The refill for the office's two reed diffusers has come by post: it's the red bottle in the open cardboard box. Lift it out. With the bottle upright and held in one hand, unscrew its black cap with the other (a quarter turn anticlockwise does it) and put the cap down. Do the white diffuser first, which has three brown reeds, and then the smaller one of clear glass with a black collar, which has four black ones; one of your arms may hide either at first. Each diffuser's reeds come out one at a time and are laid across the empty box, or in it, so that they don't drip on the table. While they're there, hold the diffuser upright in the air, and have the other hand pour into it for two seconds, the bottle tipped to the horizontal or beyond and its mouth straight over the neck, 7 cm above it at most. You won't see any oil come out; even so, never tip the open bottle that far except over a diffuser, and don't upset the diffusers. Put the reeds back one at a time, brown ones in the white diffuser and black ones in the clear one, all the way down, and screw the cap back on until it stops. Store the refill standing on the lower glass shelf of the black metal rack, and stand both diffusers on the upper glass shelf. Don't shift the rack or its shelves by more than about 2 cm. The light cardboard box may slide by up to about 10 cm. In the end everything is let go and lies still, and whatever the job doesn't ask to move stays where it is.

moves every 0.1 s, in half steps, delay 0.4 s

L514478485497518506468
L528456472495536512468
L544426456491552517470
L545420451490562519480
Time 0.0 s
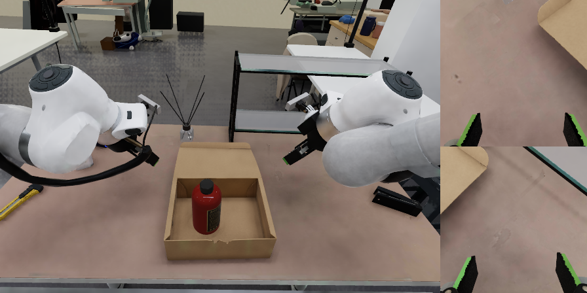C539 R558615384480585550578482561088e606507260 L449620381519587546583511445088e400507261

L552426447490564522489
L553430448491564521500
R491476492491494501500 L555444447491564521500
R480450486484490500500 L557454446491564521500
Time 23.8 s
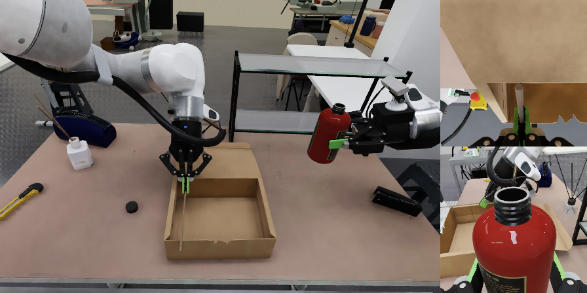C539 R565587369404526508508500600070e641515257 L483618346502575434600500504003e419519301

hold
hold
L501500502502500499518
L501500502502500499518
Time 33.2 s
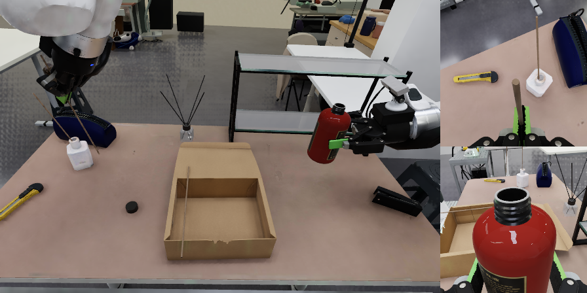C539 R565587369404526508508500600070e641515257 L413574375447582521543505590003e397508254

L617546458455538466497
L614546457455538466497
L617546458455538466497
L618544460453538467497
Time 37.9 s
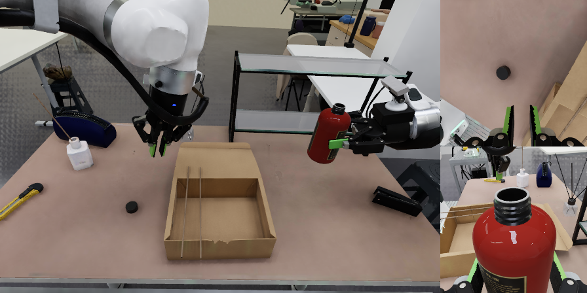C539 R565587369404526508508500600070e641515257 L462598363470595497585527546020e408509274

L418470545554476538500
L419470544556476537500
L427472542552478534500
L431474537547480533500
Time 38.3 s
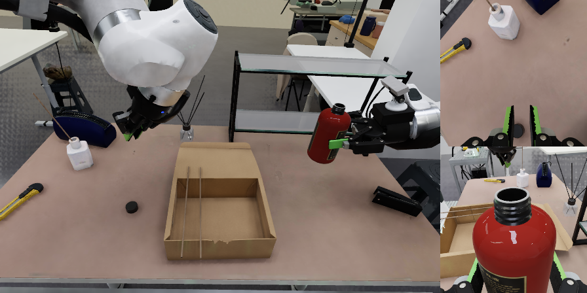C539 R565587369404526508508500600070e641515257 L444592372444579525566525571020e406508268

L452480528535486524500
L470488520523490517500
L487492510511496507500
L496494505
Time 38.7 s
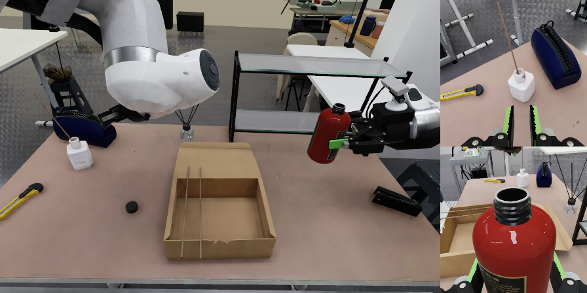C539 R565587369404526508508500600070e641515257 L428586380421548538547509588020e408508270

L503498501
hold
hold
hold
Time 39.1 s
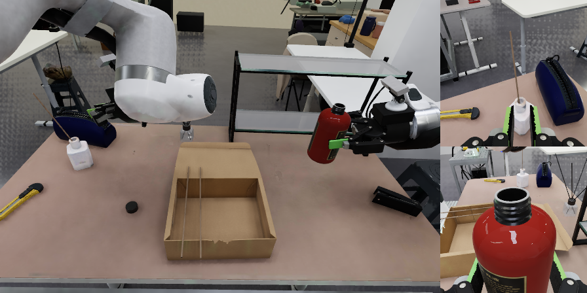C539 R565587369404526508508500600070e641515257 L422584383414534538541501591020e411509274

L476512507502500499500
L451524515503498498500
L415544524505498497500
L399552528507498496500
L404548525507500496500
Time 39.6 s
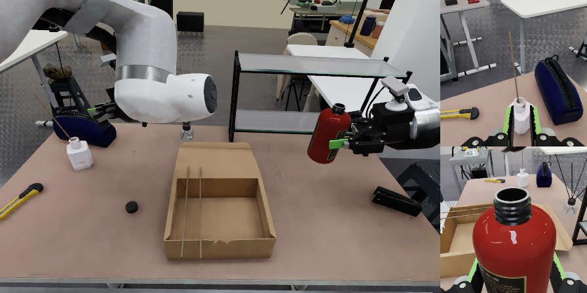C539 R565587369404526508508500600070e641515257 L421584384414534538541501591020e410509274

L418540526505500497500
L434528526
L437528527
L441528530
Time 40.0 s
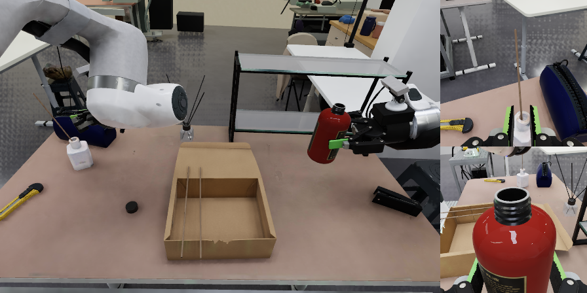C539 R565587369404526508508500600070e641515257 L404592388414535538539497592020e408509274

L444526528
L457520522
L471514517
L489506509
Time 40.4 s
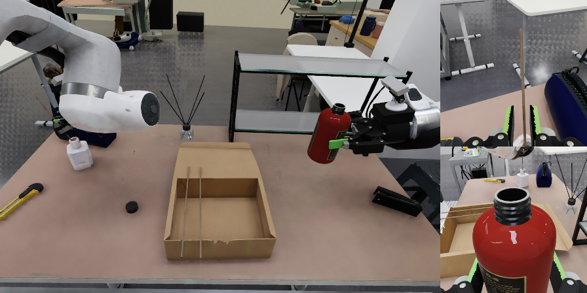C539 R565587369404526508508500600070e641515257 L389599393414535538539495592020e406509276

L499502505
hold
hold
hold
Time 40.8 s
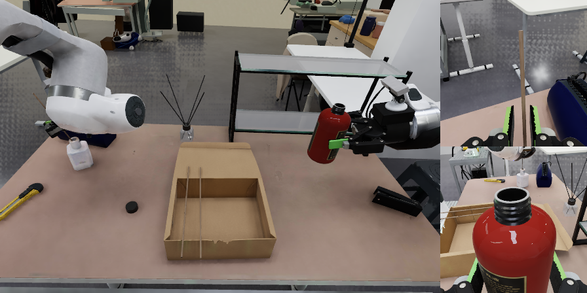C539 R565587369404526508508500600070e641515257 L381602397414535538539495592020e405509279

hold
hold
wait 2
L498500501502500499480
L500500500502500499480
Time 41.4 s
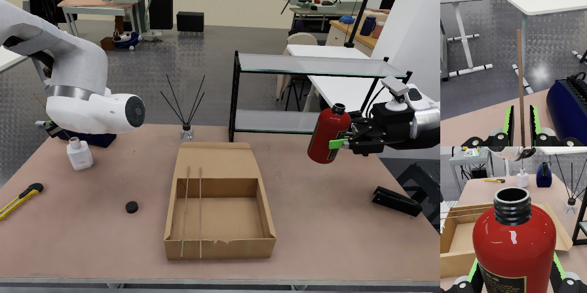C539 R565587369404526508508500600070e641515257 L381602397414535538539495592020e405509279

L500500500500500500483
L499500498500500500493
hold
hold
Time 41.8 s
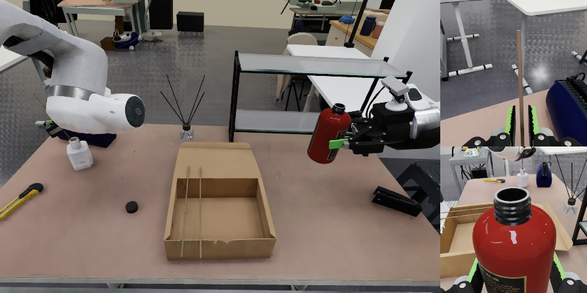C539 R565587369404526508508500600070e641515257 L381602397414535539539494592013e405509280

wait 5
L497480499500500504497
L494462501502500508497
L491446501502500508497
L492446502501500506497
L486440504
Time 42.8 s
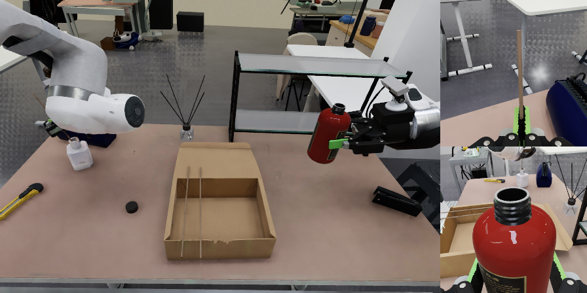C539 R565587369404526508508500600070e641515257 L381602397414534539539494592003e405509279

L482436506500500504497
L481432507
L481432507
L482430506
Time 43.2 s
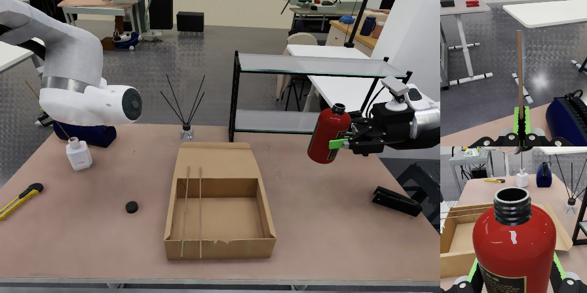C539 R565587369404526508508500600070e641515257 L379592397413530539539494592003e403508275

L484430505
L504426500500502507497
L523420496502502515497
L569460479492510507497
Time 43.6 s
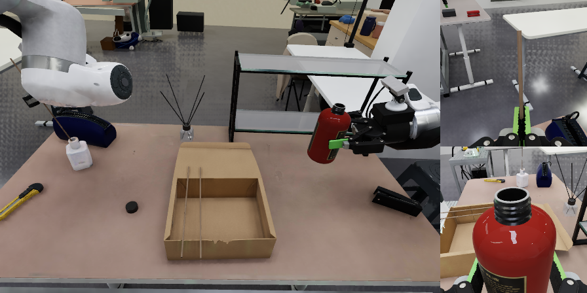C539 R565587369404526508508500600070e641515257 L375578398412528539539495592003e401508269

L605506465477518492497
L619536454471524482497
L619538454470524480497
L622544455469524479497
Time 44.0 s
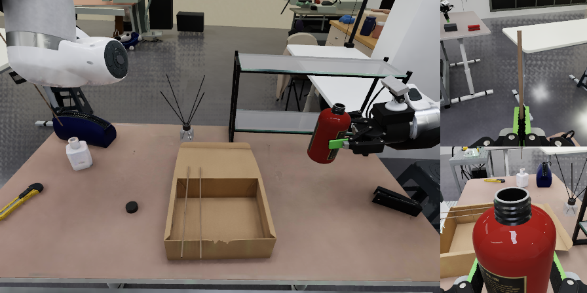C539 R565587369404526508508500600070e641515257 L377564398412523541542497591003e399507263

L623544457467522480497
L623542457468524481497
L623542457467524480497
L625544456469524479497
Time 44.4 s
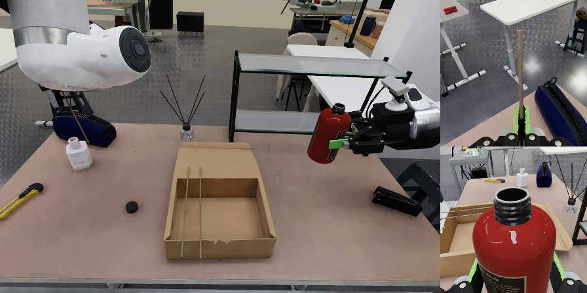C539 R565587369404526508508500600070e641515257 L402570389424542549557509582003e397508256

L625542456469522479497
L626544458468524481497
L626544458468524481497
L626542458467524480497
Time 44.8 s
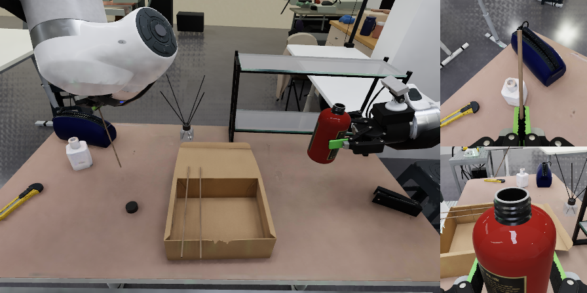C539 R565587369404526508508500600070e641515257 L427579380440563549572517567003e397508255

L625542456467524480497
L626542458467524480497
L626544458469524479497
L627544457469524479497
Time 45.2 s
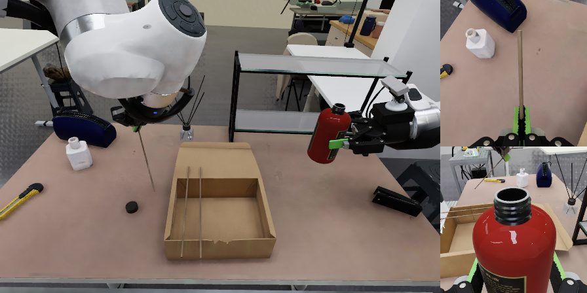C539 R565587369404526508508500600070e641515257 L453589371459581542585518549003e399508259

L627542457467524480497
L625540456468524481497
L624538459470524480497
L602542464475520484497
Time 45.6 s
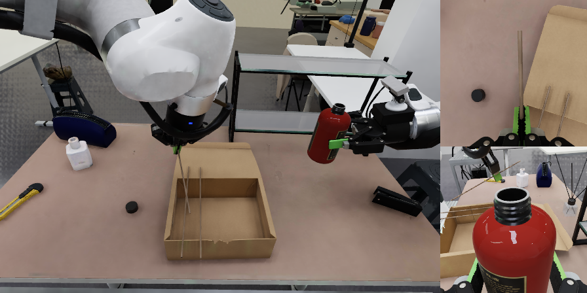C539 R565587369404526508508500600070e641515257 L479598361478594528595513529003e406508267

L583546473479516487497
L549556485488510491497
L528562493494504494497
L507552496
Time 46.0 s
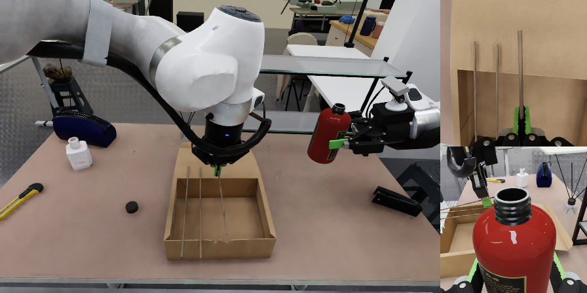C539 R565587369404526508508500600070e641515257 L504607352495599509599504510003e415510275

L507538496
L506514499
L503504498
L504498500
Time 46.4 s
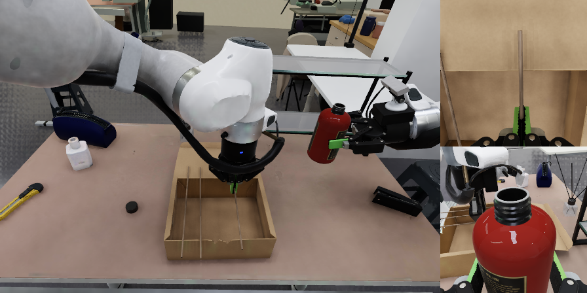C539 R565587369404526508508500600070e641515257 L512619350500600501600500504003e422512281

hold
hold
L502500499500500500517
L502500499500500500517
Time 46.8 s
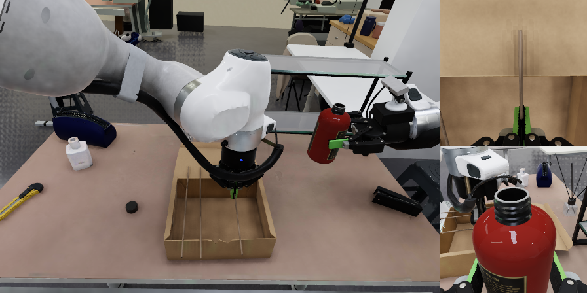C539 R565587369404526508508500600070e641515257 L513622349500600501600500504003e423513282

L502500499500500500515
L500500500500500500506
hold
hold
hold
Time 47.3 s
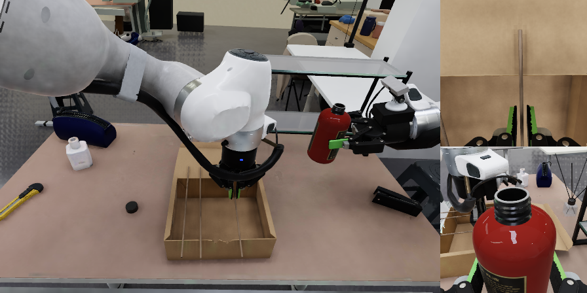C539 R565587369404526508508500600070e641515257 L513622349500600501600500504017e423513282

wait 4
L500472500
L500444500
L460424514501512495540
L422430529503522489540
L384460544503526482540
L380480544503530482540
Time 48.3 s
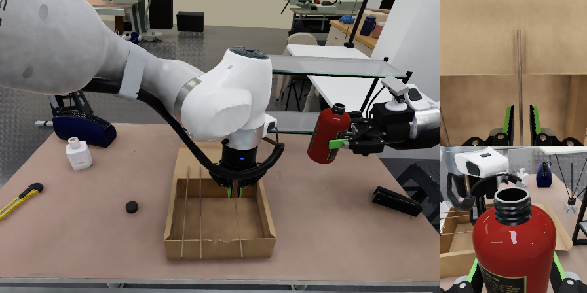C539 R565587369404526508508500600070e641515257 L513619350500600501600500504020e421512281

L382492543505532481540
L382488547505532481536
L384482546504532479528
L383484545504530479519
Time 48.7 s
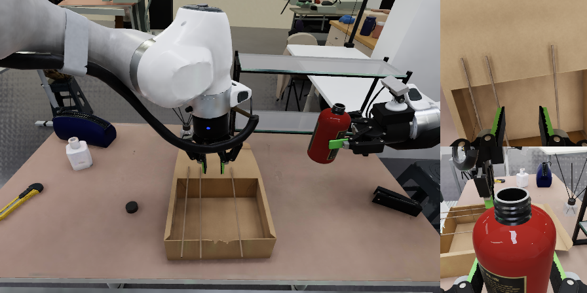C539 R565587369404526508508500600070e641515257 L496607357508600503599492488045e410509273

L383486545505530481510
L383486542505532481500
L384484544505532481500
L384484546505532481500
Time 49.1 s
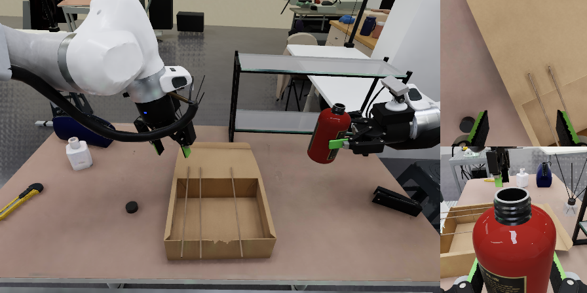C539 R565587369404526508508500600070e641515257 L471604367522597503591480465079e399508266

L384488546507530480500
L384492546509530479500
L381496546511530480500
L382496543513530479500
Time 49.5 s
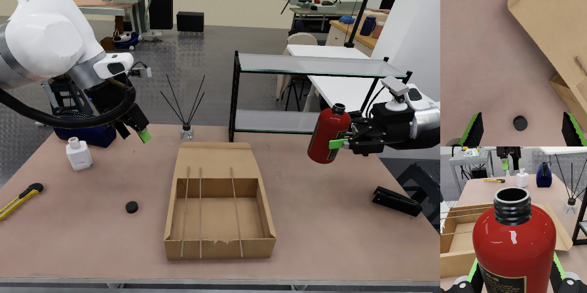C539 R565587369404526508508500600070e641515257 L446601377535594501578471444085e393508265

L382504540517526477500
L379512538520524475500
L382530527531516473500
L385542518539510471500
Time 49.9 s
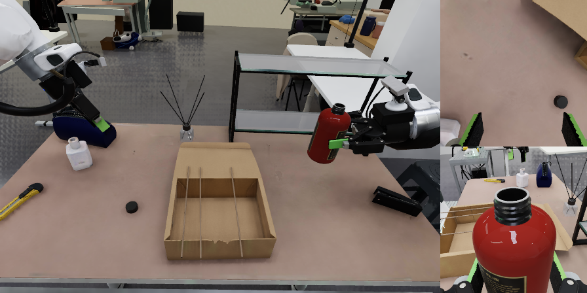C539 R565587369404526508508500600070e641515257 L420599386548588499559467426085e392509272

L413568493546498469500
L432582479550488467500
L456578477546484471500
L459566482538484478500
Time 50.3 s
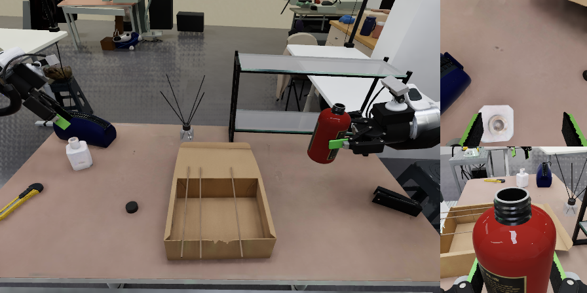C539 R565587369404526508508500600070e641515257 L395603393563578506541473413085e393510283

L475540493526490485500
L483528494518494487500
L492510498509498495500
L496502500
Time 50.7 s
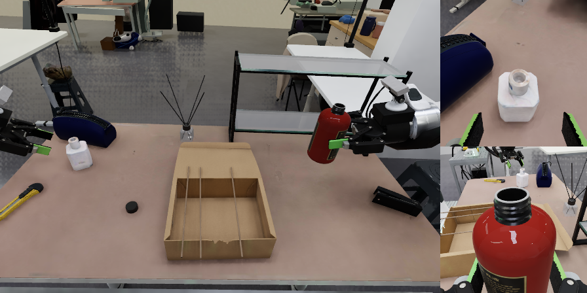C539 R565587369404526508508500600070e641515257 L381618388575556534545494411085e391512288

L502496503
hold
hold
hold
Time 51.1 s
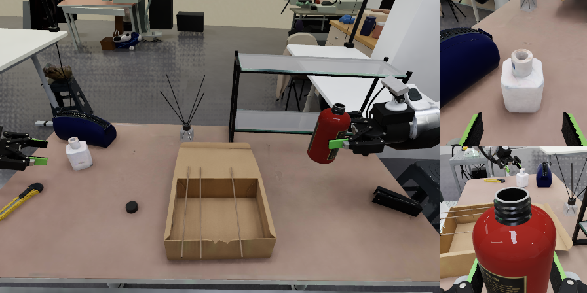C539 R565587369404526508508500600070e641515257 L378623387578547542548500412085e391514294

hold
hold
hold
hold
L519510510
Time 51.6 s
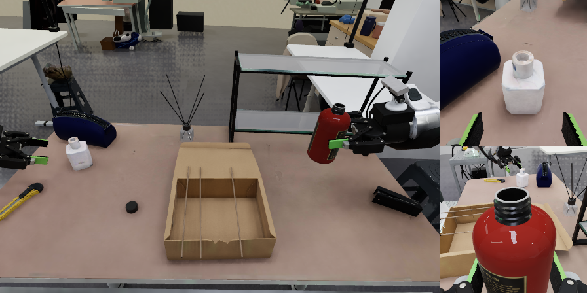C539 R565587369404526508508500600070e641515257 L378623387577547542548500412085e391514294

L538520517
L554530529
L553534532
L548532530
L544530528
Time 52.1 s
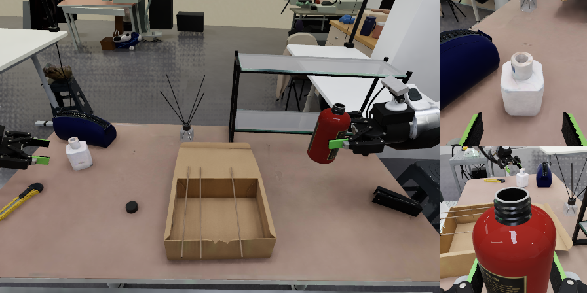C539 R565587369404526508508500600070e641515257 L380624388578547542547500412085e392514294

L531522521
L523516517
L508508509502500499460
L502504503500500500460
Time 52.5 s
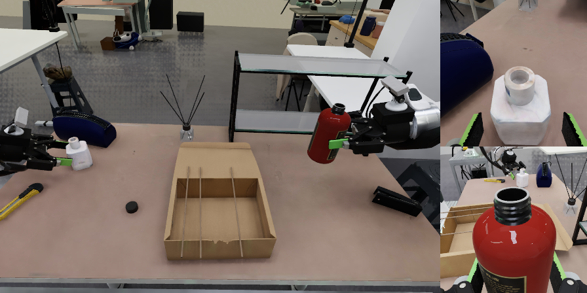C539 R565587369404526508508500600070e641515257 L391630394577547542547500412085e395516298

L497502502500500500460
L499498503500500500460
L498500501500500500460
L498500501500500500460
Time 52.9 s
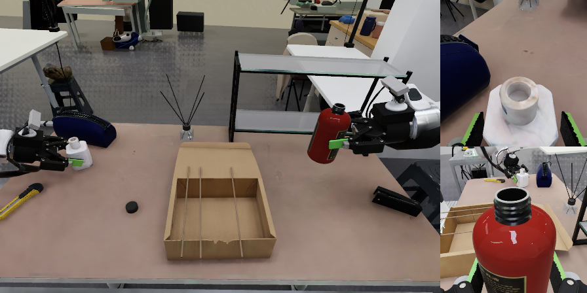C539 R565587369404526508508500600070e641515257 L395633396577547542548500412078e397517301

L500500500500500500460
L500500500500500500460
hold
hold
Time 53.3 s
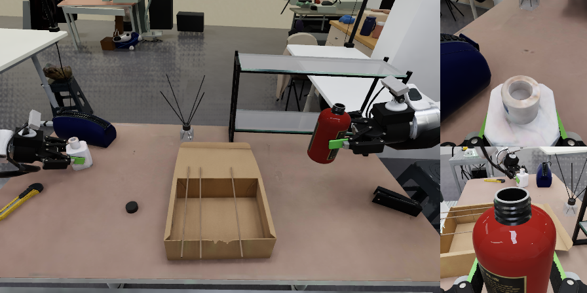C539 R565587369404526508508500600070e641515257 L395633396577548542548500412059e397517301

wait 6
L500470500
L500442500
R472488500496500500490 L501394502
R445476497488500500490 L502374496
R401460497481498499490 L530372492499506498490
R382452496476498498490 L556380489501514497490
